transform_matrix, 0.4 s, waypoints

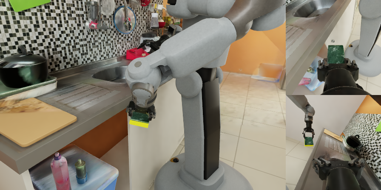R 248 189 141, -1 94 -33, 85 19 50, 101. L -12 447 -58, 52 -38 -77, -74 -65 -18, 67. Camera -511 885 304, 69 -62 -37, -67 -74 0
right matrix: -0.531 0.847 -0.014 0.248 0.271 0.186 0.944 0.189 0.803 0.498 -0.329 0.141; gripper: 0.101
left matrix: 0.432 -0.740 0.516 -0.012 -0.659 -0.649 -0.379 0.447 0.615 -0.177 -0.768 -0.058; gripper: 0.067

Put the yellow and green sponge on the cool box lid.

right gripper: 0.102
left matrix: 0.643 -0.413 0.645 0.045 -0.387 -0.902 -0.192 0.484 0.661 -0.126 -0.740 -0.205; gripper: 0.025
